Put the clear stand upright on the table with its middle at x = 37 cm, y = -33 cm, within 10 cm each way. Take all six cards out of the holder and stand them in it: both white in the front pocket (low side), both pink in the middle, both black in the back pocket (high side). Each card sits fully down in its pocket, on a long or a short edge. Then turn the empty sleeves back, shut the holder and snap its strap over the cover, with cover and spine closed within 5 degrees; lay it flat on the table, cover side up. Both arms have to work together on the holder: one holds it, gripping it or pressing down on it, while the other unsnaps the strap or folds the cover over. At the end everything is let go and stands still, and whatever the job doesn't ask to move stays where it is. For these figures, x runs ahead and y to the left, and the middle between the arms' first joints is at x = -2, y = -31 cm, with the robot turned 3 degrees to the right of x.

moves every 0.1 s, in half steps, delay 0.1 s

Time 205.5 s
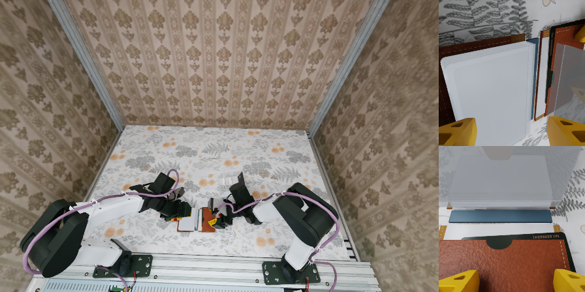C550 R494707328417556502501499600050 L470704325557582498582443496048

R529506485 L494506498
R527506485 L496506498
R527506485 L494506498
R525506485496500496500 L494506496
R525506485496500496500 L494506496
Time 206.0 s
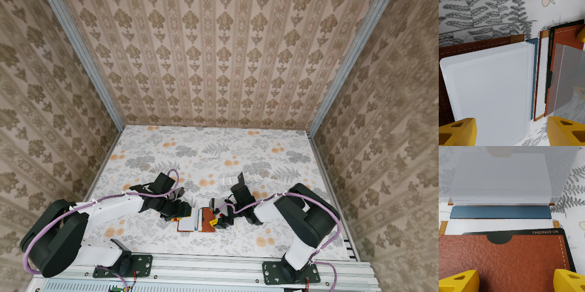C550 R495707328417556502501498600050 L470704325557582498582443495048

R521506487494500496500 L494506498
R515506487494500496500 L494506496
R515506487494500496500 L494506496
R515506487496500496500 L494506496
R515506487496500496500 L494506496
R515506487496500496500 L494506496
R515506487494500496500 L494506496
R516506489494500496500 L494506496
R514506489 L494506496
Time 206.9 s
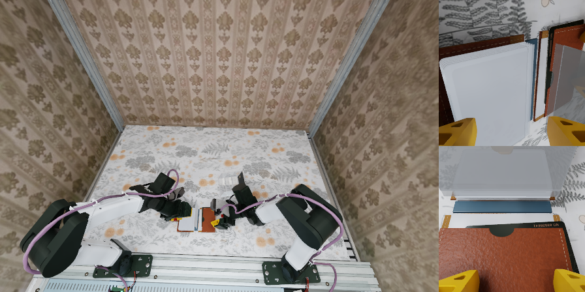C550 R496707327417556502502498600050 L470704326557582498582443495048

R512506489 L494506496
R510506492 L494506496
R510504492 L494506496
R510506492 L494506496
R510506492 L494506496
R510504492 L494506496
R510504492 L494506496
R510506492 L494506496
R510504492 L494506496
R510504492 L494506496
R508500494 L494506496
R506494496 L494506496
R504488498 L494506496
R500484502 L494506496
R496484506498498504508 L494506496
